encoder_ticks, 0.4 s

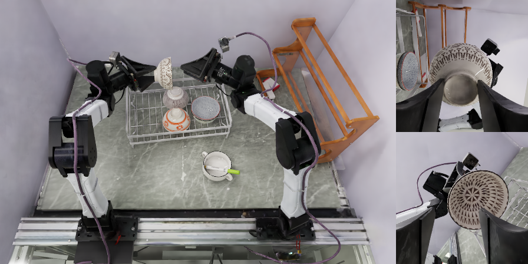R joints 24 117 87 41 -40 63, 463 43 317, 43 89 14, 56 -14 -82, 64. L joints 3 109 70 37 54 -88, 482 164 271, 61 -79 -1, 1 0 100, 48. Camera -181 36 967, 52 -4 -85, -1 -100 4
2316,3376,3033,2515,1589,2767,64,2078,3289,2842,2465,2666,1044,48

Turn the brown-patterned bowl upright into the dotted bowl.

2368,3395,3070,2494,1639,2755,64,2078,3289,2842,2465,2666,1044,2
